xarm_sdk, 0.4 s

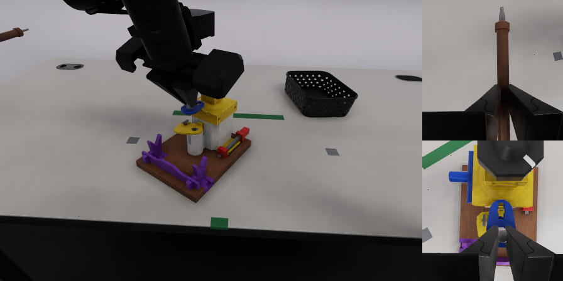R 225 44 131, 31 -20 -93, -53 -85 1, 10. L 246 365 213, 42 -11 -90, -25 -97 0, 11. Camera -110 -2 301, 80 2 -60, 4 -100 2
right.set_servo_cartesian([225.0, 43.9, 131.3, 179.5, -21.7, -31.8])
right.set_gripper_position(110)
left.set_servo_cartesian([245.8, 365.1, 212.6, 179.8, -25.8, -14.5])
left.set_gripper_position(112)

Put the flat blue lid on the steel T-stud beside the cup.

right.set_servo_cartesian([225.0, 61.3, 119.4, 179.7, -22.0, -32.5])
right.set_gripper_position(0)
left.set_servo_cartesian([245.8, 364.9, 212.7, 179.7, -25.8, -14.5])
left.set_gripper_position(0)
